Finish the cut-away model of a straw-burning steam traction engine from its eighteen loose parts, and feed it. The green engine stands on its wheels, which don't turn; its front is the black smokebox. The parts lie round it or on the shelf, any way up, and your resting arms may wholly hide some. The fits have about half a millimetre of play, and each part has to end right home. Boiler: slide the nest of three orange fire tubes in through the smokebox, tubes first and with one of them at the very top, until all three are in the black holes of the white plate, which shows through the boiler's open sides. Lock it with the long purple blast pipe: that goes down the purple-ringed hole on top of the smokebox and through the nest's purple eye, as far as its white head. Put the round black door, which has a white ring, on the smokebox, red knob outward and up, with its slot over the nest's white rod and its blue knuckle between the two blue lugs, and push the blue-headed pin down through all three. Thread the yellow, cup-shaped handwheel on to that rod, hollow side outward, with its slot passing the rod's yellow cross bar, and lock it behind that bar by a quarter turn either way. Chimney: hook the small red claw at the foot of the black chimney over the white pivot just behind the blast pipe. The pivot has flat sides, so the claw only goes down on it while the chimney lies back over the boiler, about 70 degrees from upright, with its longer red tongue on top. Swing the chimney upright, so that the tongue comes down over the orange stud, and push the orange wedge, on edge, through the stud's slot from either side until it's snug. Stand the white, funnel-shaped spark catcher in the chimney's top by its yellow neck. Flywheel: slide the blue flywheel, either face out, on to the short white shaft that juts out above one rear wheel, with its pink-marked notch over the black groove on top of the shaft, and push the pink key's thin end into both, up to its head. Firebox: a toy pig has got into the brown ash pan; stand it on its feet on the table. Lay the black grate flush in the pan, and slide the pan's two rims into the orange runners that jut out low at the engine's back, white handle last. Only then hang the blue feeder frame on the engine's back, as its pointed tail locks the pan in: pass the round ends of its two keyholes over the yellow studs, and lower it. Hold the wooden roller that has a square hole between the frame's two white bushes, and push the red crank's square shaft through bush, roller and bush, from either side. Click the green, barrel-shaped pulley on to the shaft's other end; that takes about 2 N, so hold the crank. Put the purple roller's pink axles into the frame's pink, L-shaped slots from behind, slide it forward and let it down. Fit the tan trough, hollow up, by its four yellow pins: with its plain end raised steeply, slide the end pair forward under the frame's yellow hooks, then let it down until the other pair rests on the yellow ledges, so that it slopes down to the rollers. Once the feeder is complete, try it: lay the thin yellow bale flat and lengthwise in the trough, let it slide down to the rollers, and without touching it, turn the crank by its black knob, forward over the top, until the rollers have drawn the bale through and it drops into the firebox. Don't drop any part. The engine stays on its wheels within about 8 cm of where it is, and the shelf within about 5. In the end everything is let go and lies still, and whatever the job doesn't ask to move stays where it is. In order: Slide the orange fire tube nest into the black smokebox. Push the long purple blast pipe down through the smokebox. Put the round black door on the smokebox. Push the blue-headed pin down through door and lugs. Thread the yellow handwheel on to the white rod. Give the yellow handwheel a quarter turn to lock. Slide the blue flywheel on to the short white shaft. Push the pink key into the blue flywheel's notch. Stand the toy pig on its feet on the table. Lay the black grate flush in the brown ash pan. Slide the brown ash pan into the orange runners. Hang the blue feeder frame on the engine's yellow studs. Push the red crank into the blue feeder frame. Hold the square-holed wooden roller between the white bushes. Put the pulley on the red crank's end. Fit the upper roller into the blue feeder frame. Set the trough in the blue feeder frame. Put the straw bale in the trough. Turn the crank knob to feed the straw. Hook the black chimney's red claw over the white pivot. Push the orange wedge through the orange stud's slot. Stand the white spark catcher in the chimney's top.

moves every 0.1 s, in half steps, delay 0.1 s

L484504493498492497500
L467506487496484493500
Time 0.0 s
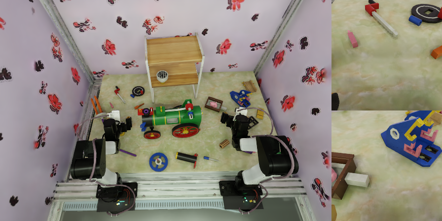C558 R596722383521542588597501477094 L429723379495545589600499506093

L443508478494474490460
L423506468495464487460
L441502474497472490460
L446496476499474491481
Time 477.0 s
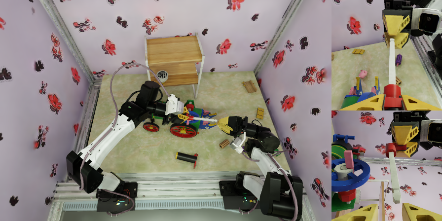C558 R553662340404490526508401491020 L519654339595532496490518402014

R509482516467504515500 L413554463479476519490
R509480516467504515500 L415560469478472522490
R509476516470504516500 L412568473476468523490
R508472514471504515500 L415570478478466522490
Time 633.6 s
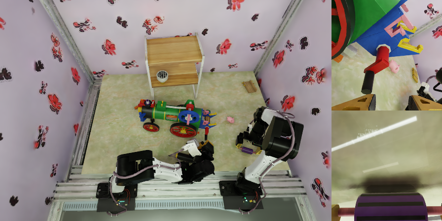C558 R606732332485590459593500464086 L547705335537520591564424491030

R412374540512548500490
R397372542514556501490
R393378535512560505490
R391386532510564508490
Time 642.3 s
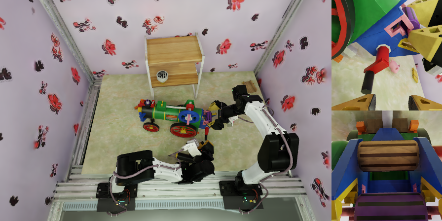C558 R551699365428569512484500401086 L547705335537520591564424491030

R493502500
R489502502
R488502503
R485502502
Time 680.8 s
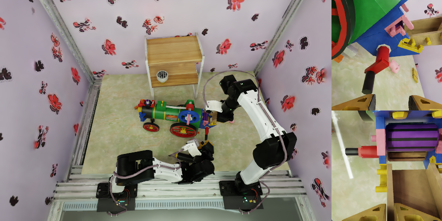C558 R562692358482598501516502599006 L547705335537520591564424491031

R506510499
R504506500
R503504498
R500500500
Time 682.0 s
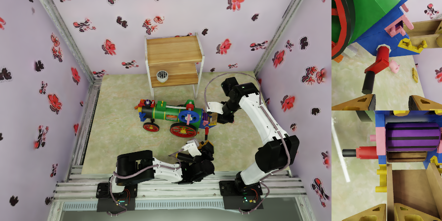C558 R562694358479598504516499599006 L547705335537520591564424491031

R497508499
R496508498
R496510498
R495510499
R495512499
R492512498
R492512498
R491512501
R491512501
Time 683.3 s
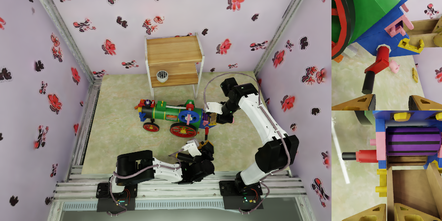C558 R561694358479598504516499599006 L547705335537520591564424491031

R493508500
R493508500
R493508500
R496508500
R497506499
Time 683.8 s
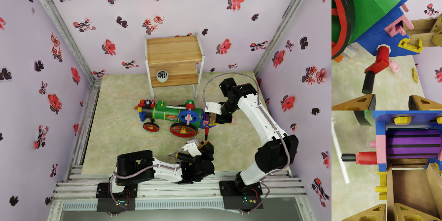C558 R560695358479598504516499599006 L547705335537520591564424491031

R500506500
R500504500
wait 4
R503502501499500505495
R505502501495500512495
R507502500498500520495
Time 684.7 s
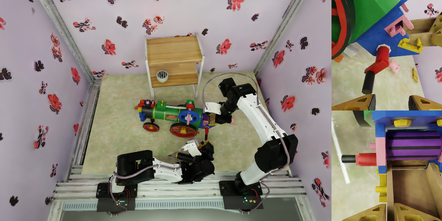C558 R560695358479598504516499599006 L547705335537520591564424491031

R507504500499498531495
R509508499503498537495
R509508499505498541495
R507508500508498542496
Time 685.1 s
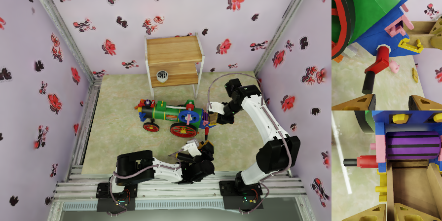C558 R561696358464593504516502599006 L547705335537520591564424491031

R508508502508498542496
R507508500508498537496
R505506501508498533496
R505504501506498526496
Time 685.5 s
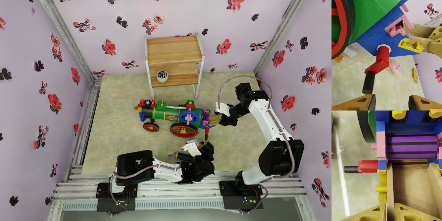C558 R563697358447584507516502599006 L547705335537520591564424491031

R504502502506498522496
R503502501505500516496
R503500501503500510496
R500500500504500507496
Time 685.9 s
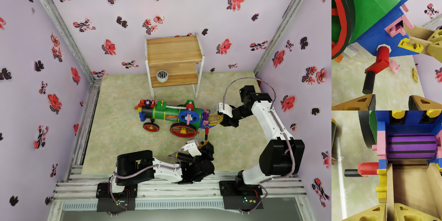C558 R563698358441580507515502599006 L547705335537520591564424491031

R502498499
hold
hold
hold
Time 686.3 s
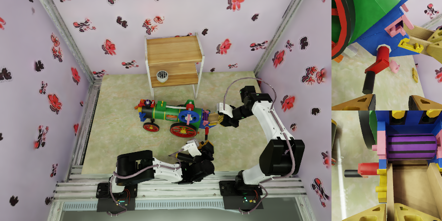C558 R563698358440580508515502599006 L547705335537520591564424491031

R501496497501500502496
R499494494500498500496
R499494494
R501494497
R502494499
R502494499
R501494497
R501494497
R502494499
R502494499
R501494497
R501494497
R502494499500500500514
R500492500502500499514
R503488494498500501512
R504480486498500504500
R508468479494500506500
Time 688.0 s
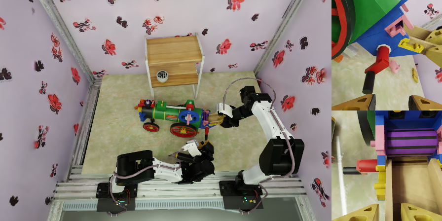C558 R564699358442581507515502599018 L547705335537520591564424491031

R513460471491498505500
R529438485499500505500
R540420502508500505500
R532430502509498504500
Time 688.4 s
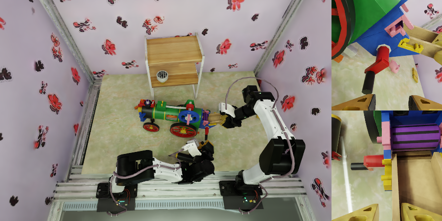C558 R567696357442581505517505598018 L547705335537520591564424491031

R515452494508496505500
R500472484503494505500
R497476488503496505500
R498476489503496505500
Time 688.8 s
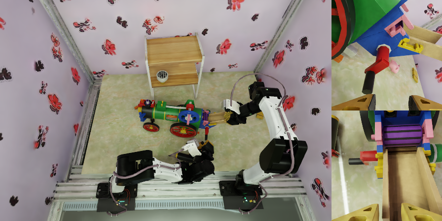C558 R570691358442581508517503599018 L547705335537520591564424491031

R498476489503496505500
R499476494503498505500
R498478497503500505500
R495484499503500505500
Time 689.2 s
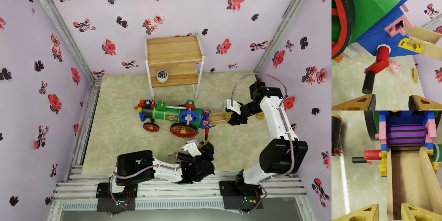C558 R570690357442581507516503599018 L547705335537520591564424491031

R495488499
R496490500
R496492500
R498494501
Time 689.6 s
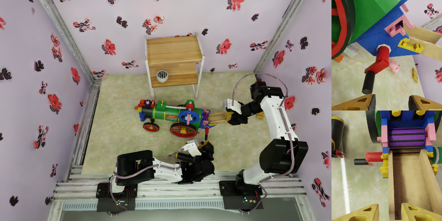C558 R570689357440580507516503599018 L547705335537520591564424491031

R498496501
hold
hold
hold
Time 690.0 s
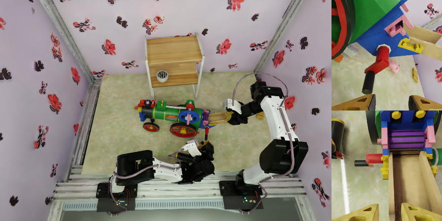C558 R570689357440580507515503599018 L547705335537520591564424491031

hold
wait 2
R507502500492510495500
R512502497484518493500
R521500499475532489500
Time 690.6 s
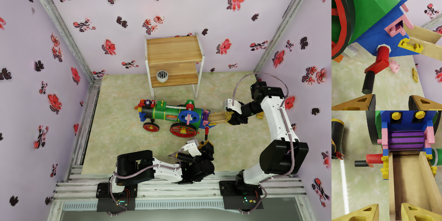C558 R570688357440580508518504598018 L547705335537520591564424491031

R528500500469540486500
R535502500463546485500
R539508500460550484500
R542512501458552483540
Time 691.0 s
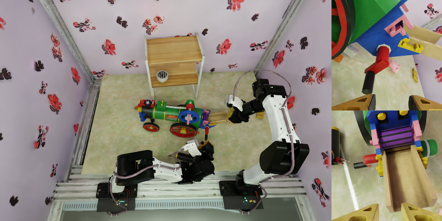C558 R572685358444582511535512593018 L547705335537520591564424491031

R542518501456554484540
R543520502456554484540
R543524502458556483536
R544524504458556483527
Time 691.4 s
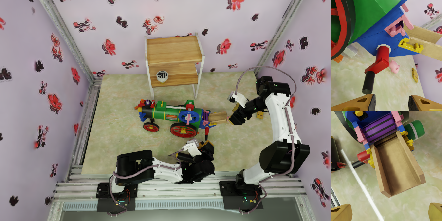C558 R576684358450586511557522579083 L547705335537520591564424491031

R545524506459556482510
R549524508459556482500
R549524508462556483500
R549526508462556483500
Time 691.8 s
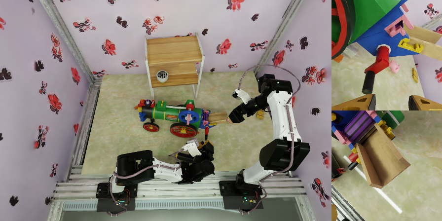C558 R581683360457590511575529559092 L547705335537520591564424491031

R549526508464558482500
R550528510464558482500
R553530511466558481500
R554530512467558483500
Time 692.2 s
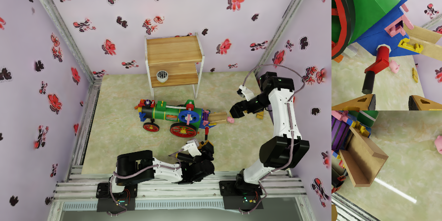C558 R585684362464593511589531535092 L547705335537520591564424491031

R554532512468558482500
R555532514470560481500
R557534518470560481500
R558534519473560481500
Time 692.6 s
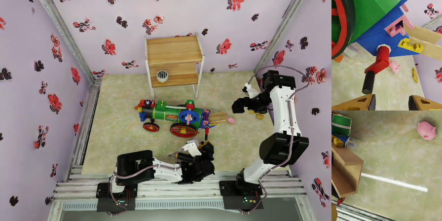C558 R590685364470595510595529507092 L547705335537520591564424491031

R561536520473560481500
R560538518474560480500
R562538522476560479500
R561540525476560479500
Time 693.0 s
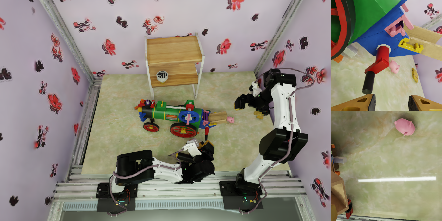C558 R596687366477597508595525479092 L547705335537520591564424491031

R563542528478560478500
R564544530480562477500
R567546530481562476500
R569544534484562477500
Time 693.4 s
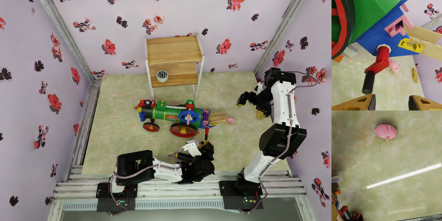C558 R601690369483598505586518453092 L547705335537520591564424491031

R571546537486562476500
R572548539488562475500
R570550540488562475500
R572550539489562474500
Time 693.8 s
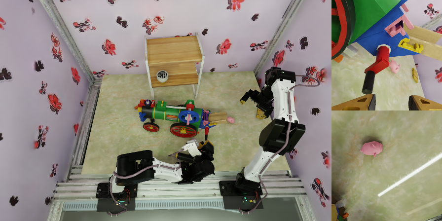C558 R607694373489599504571510430092 L547705335537520591564424491031

R573552541489562474500
R574554540488562472500
R574554540490562471500
R573556538490562471500
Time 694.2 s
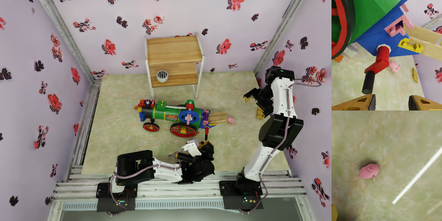C558 R613699378496600502550504413092 L547705335537520591564424491031

R574556535491562473500
R577556536493562472500
R577558536492562470500
R577560536492562470500
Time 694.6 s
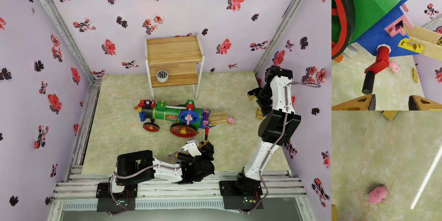C558 R620703383502600500525500403092 L547705335537520591564424491031

R576562534493562469500
R576564530493562469500
R576562527493562469500
R563550521494546474500
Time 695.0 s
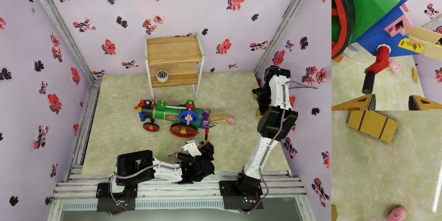C558 R626709388509600498498498400092 L547705335537520591564424491031

R561550517494544474500
R558548512492542475500
R558550512492540475500
R553552508490536478500
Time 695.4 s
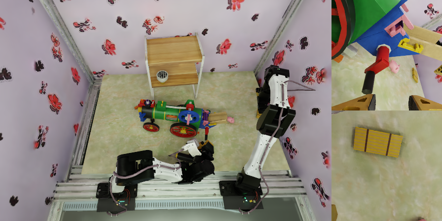C558 R631712392514599498479500402092 L547705335537520591564424491031

R548550502488530479500
R545544501489524481500
R540542497487520482500
R539542496487518482500
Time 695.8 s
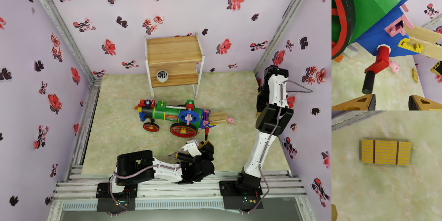C558 R633715395516599498469503405092 L547705335537520591564424491031

R538544494485518483500
R535544489485516483500
R533542485485512486500
R531538482485510486500
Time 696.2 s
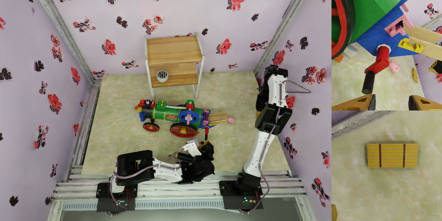C558 R635716397517598498464504407092 L547705335537520591564424491031

R529538483483508487500
R529538483483506487500
R528538484483506487500
R525532483486504488500
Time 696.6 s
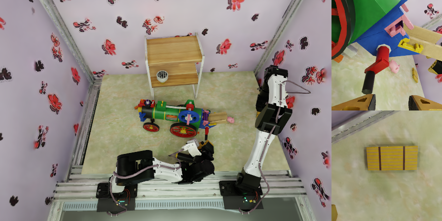C558 R636718396519598495462503407092 L547705335537520591564424491031

R520518486489504490500
R513504490493502492500
R508504493495500496500
R502504496
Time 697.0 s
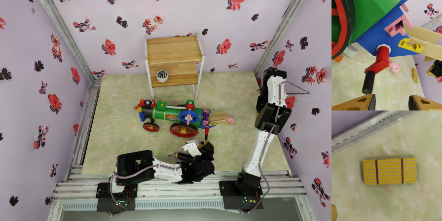C558 R639720395523597491461501408092 L547705335537520591564424491031

hold
hold
hold
hold
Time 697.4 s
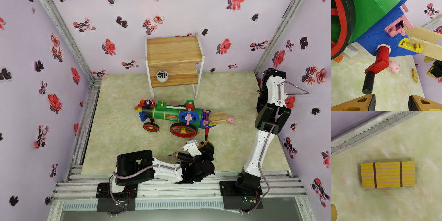C558 R639721394523597490461500408092 L547705335537520591564424491031

hold
hold
hold
hold
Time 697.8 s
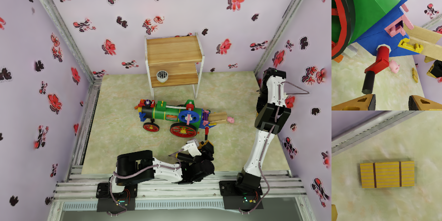C558 R639721394523597490461500408092 L547705335537520591564424491031

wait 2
R507522512505498497500
R515542521510496497500
R516560516508496498500
R518556510505496497500
R517540509508498498500
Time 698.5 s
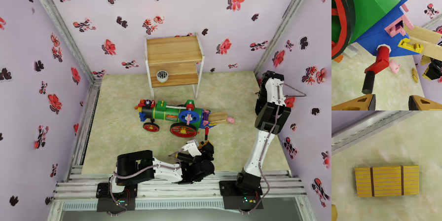C558 R640729394522597488461498408092 L547705335537520591564424491031

R514530508508498498500
R509524507505496497500
R507510508505496497500
R503502510507496496500
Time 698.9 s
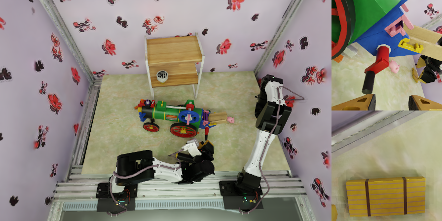C558 R641733393522597488461498408092 L547705335537520591564424491031

R502500508505496497500
R503500505505498497500
R504496507505498497500
R501496506505498497500
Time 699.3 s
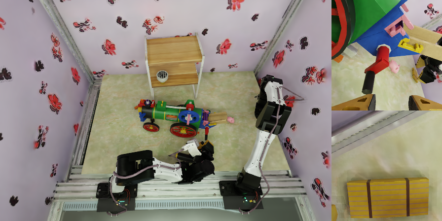C558 R641734394523597489461498408092 L547705335537520591564424491031

R503502505
R505504504
R508500505
R508500505
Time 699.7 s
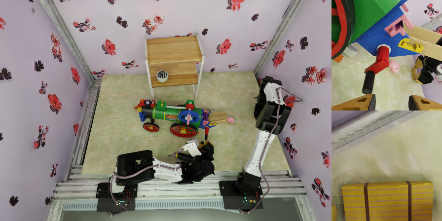C558 R641737394523597489462498408092 L547705335537520591564424491031

R508502502
R510504501
R510500501
R507500500
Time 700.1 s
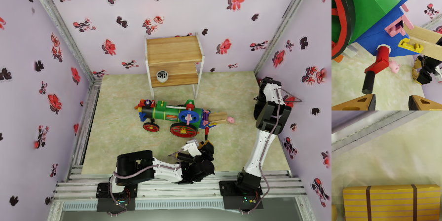C558 R642738394523597490462500407092 L547705335537520591564424491031

R506498499
R506498499
R506498499
R506498499
R506498499
R506498499
R503498498
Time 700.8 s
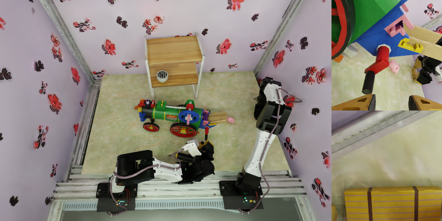C558 R642738394524597491462500407092 L547705335537520591564424491031

hold
hold
hold
R498500501500500500460
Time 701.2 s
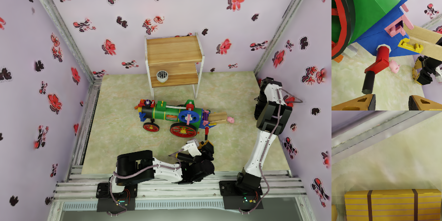C558 R642738394524597491462501408092 L547705335537520591564424491031

R500500500500500500460
R499498503500500500460
R498498504500500500460
R499500503500500500460
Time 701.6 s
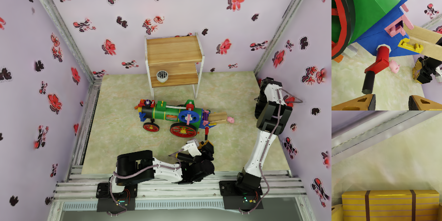C558 R643738393524597491462500408075 L547705335537520591564424491031

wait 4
R490478492495496503490
R483454482490494503490
R462420483492482502490
R441394483495470503490
R417376473496458500490
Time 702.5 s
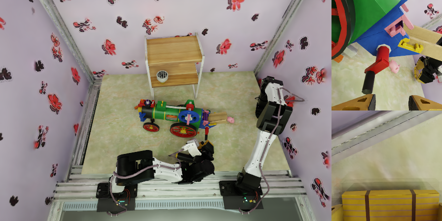C558 R641733392523597489465498406075 L547705335537520591564424491031

R395366467496448500490
R383376451492444502490
R387396441488444503490
R394414435483446503490
